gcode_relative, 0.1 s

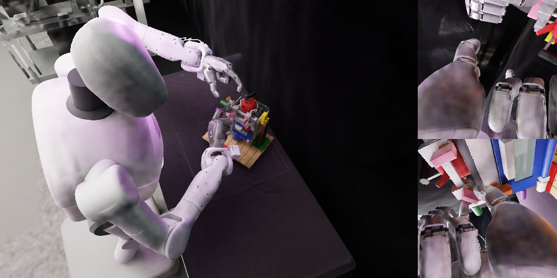R 477 52 201, 90 43 -4, 16 -41 -90, 20, tips -48 -80 194, -46 -108 194, -27 -77 96, -7 -80 91, 11 -88 81. L 469 78 309, -8 -84 -54, 93 -25 26, 68, tips -57 57 196, -57 137 197, -27 77 97, -6 80 92, 12 87 83. Camera 120 -559 1063, 22 52 -83, 92 -40 -1

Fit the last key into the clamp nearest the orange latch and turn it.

T1 G91 G1 X0.9 Y-0.3 Z0.5 A-0.1 B0.0 C-0.2 S18.5
T2 G91 G1 X0.0 Y0.0 Z0.0 A0.0 B0.0 C0.0 S70.3
